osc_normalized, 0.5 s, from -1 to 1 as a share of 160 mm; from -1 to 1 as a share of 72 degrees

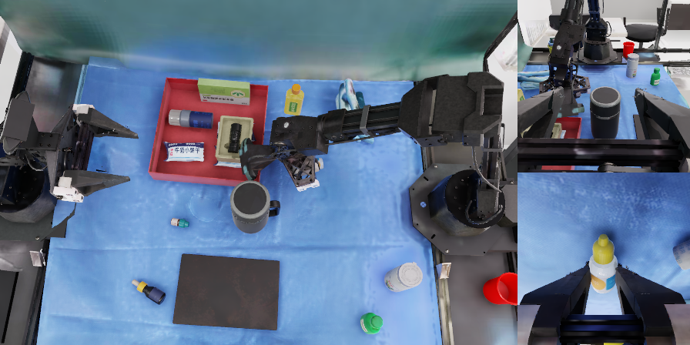R 101 -145 19, 8 -37 -92, 98 19 0, 19. L -9 186 301, -3 -100 -6, -100 3 -1, 69. Camera -272 -29 942, 35 0 -94, 3 -100 1

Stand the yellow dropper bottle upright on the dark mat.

[-0.187, -0.168, 0.466, 0.207, -0.072, -0.017, 1.00, 0.000, 0.000, 0.000, 0.000, 0.000, 0.000, -0.98]
